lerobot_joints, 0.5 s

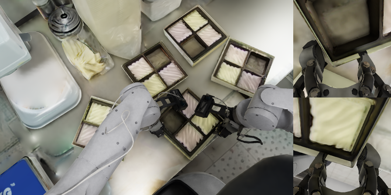R joints -136 -25 104 -134 -31 13 60, 190 -293 19, 13 19 -97, 35 -93 -14, 58. L joints 14 -99 8 -58 19 -33 -64, 323 -132 18, -17 -16 -97, -97 21 14, 61. Camera 225 -2 881, 22 -18 -96, -64 -77 0
{"right_j1.pos": -135.5, "right_j2.pos": -25.1, "right_j3.pos": 104.1, "right_j4.pos": -133.8, "right_j5.pos": -30.8, "right_j6.pos": 13.1, "right_j7.pos": 59.5, "right_grip.pos": 48, "left_j1.pos": 14.1, "left_j2.pos": -99.5, "left_j3.pos": 7.5, "left_j4.pos": -57.7, "left_j5.pos": 19.3, "left_j6.pos": -33.1, "left_j7.pos": -63.9, "left_grip.pos": 50}

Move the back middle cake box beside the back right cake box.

{"right_j1.pos": -135.3, "right_j2.pos": -25.1, "right_j3.pos": 103.9, "right_j4.pos": -133.8, "right_j5.pos": -30.9, "right_j6.pos": 13.3, "right_j7.pos": 59.7, "right_grip.pos": 45, "left_j1.pos": 14.1, "left_j2.pos": -99.6, "left_j3.pos": 7.6, "left_j4.pos": -57.5, "left_j5.pos": 19.4, "left_j6.pos": -33.1, "left_j7.pos": -63.9, "left_grip.pos": 46}
